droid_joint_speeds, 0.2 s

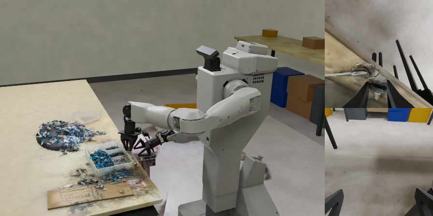R joints 30 -4 -3 125 -3 -26 1, 453 -252 -144, 94 -1 -35, 0 -100 2, 89. L joints 90 28 -97 -96 -9 24 87, 583 5 15, 12 13 -98, -71 70 0, 22. Torso joints -450. Base. Camera 1066 1669 877, -35 -87 -34, -93 38 0

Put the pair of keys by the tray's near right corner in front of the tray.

[0.00, 0.00, 0.00, 0.00, 0.00, 0.00, 0.00, 0.01, -0.01, 0.01, 0.00, 0.00, 0.00, 0.00, -0.01, 0.60, 0.000, 0.000, 0.000, 0.00]
